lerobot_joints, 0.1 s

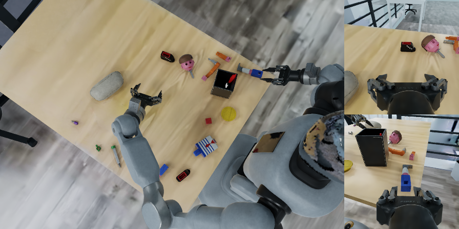R joints -137 67 63 112 25 5 -33, 193 -393 27, 79 24 -57, 28 -96 0, 43. L joints 25 -63 21 -66 -21 19 49, 590 -39 54, 22 -78 -59, -96 -27 0, 102. Camera 251 250 1356, 14 -18 -97, -82 -57 -1
{"right_j1.pos": -136.9, "right_j2.pos": 67.4, "right_j3.pos": 63.4, "right_j4.pos": 112.3, "right_j5.pos": 25.3, "right_j6.pos": 5.4, "right_j7.pos": -33.2, "right_grip.pos": 42, "left_j1.pos": 25.2, "left_j2.pos": -62.5, "left_j3.pos": 21.5, "left_j4.pos": -66.2, "left_j5.pos": -21.5, "left_j6.pos": 19.2, "left_j7.pos": 48.5, "left_grip.pos": 100}

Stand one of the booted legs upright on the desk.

{"right_j1.pos": -135.8, "right_j2.pos": 67.0, "right_j3.pos": 62.7, "right_j4.pos": 112.0, "right_j5.pos": 25.1, "right_j6.pos": 4.7, "right_j7.pos": -32.8, "right_grip.pos": 41, "left_j1.pos": 25.2, "left_j2.pos": -62.5, "left_j3.pos": 21.5, "left_j4.pos": -66.2, "left_j5.pos": -21.5, "left_j6.pos": 19.2, "left_j7.pos": 48.5, "left_grip.pos": 100}
